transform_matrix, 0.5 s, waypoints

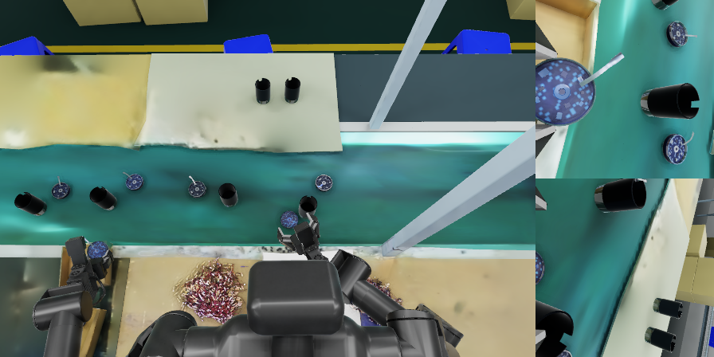R 386 -32 111, 81 36 -47, 45 -89 10, 100. L 262 615 98, 57 23 -79, 26 -96 -9, 62. Camera 45 30 1313, 38 2 -92, 1 -100 -2
right matrix: 0.382 0.450 0.807 0.386 0.292 -0.887 0.357 -0.032 0.877 0.100 -0.470 0.111; gripper: 0.100
left matrix: 0.782 0.261 0.566 0.262 0.154 -0.961 0.230 0.615 0.603 -0.093 -0.792 0.098; gripper: 0.062

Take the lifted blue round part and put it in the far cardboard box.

right matrix: 0.461 0.320 0.828 0.404 0.170 -0.947 0.271 -0.089 0.871 0.016 -0.491 0.102
left matrix: 0.679 0.608 0.413 0.256 0.511 -0.794 0.329 0.689 0.528 -0.013 -0.849 0.094; gripper: 0.045
